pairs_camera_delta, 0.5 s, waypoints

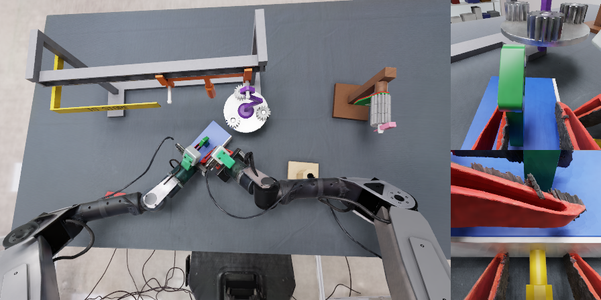R -18 22 711, -54 -41 73, 65 -75 7, 41. L -49 -14 671, 66 -68 31, 74 65 -15, 36. Camera 717, -7 -15 -99

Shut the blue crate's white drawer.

R: position x=+0 y=+0 z=+0 rotation rx=+0.1 ry=-0.1 rz=+0.0 grip=+1 | L: position x=-5 y=-2 z=-1 rotation rx=+0.9 ry=-0.9 rz=-0.6 grip=+1
